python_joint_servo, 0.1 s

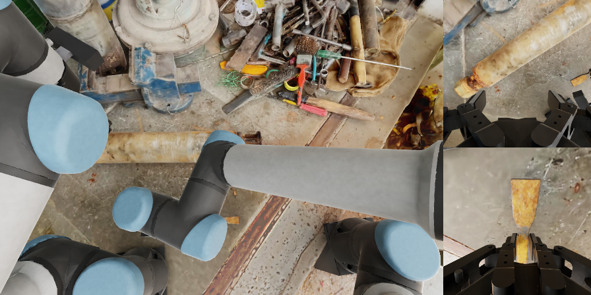R joints -120 -73 114 -112 -97 -21, 124 122 55, -4 -34 -94, 99 -12 0, 17. L joints -203 -116 116 -89 -89 17, 332 313 306, -1 2 -100, -65 -76 -1, 85. Camera 63 68 767, 35 -4 -94, -13 -99 -1
right.servo_j([-2.087, -1.282, 1.996, -1.955, -1.698, -0.374])
right.gripper.move(0.017)
left.servo_j([-3.547, -2.030, 2.020, -1.552, -1.557, 0.300])
left.gripper.move(0.085)

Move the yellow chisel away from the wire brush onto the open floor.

right.servo_j([-2.087, -1.263, 2.004, -1.984, -1.698, -0.372])
right.gripper.move(0.000)
